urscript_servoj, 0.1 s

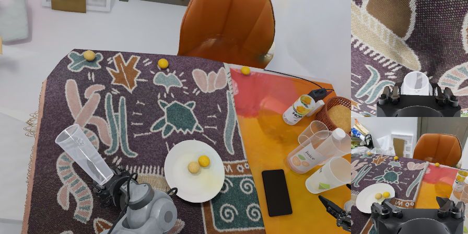R joints 43 -63 -106 138 41 -19 -17, 298 -342 286, 80 19 -57, 24 -97 1, 89. L joints 53 -70 17 -89 110 4 69, 459 156 25, 57 25 -78, -59 79 -17, 53. Camera 148 203 868, 49 -28 -83, -14 -96 24
servoj([0.7562, -1.0922, -1.8460, 2.4103, 0.7129, -0.3304, -0.2881]) # right
rq_move(0) # right
servoj([0.9222, -1.2223, 0.3004, -1.5512, 1.9270, 0.0633, 1.1994]) # left
rq_move(103) # left

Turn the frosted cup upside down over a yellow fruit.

servoj([0.9211, -1.2138, 0.2949, -1.5938, 1.9221, 0.0440, 1.2336]) # left
rq_move(122) # left
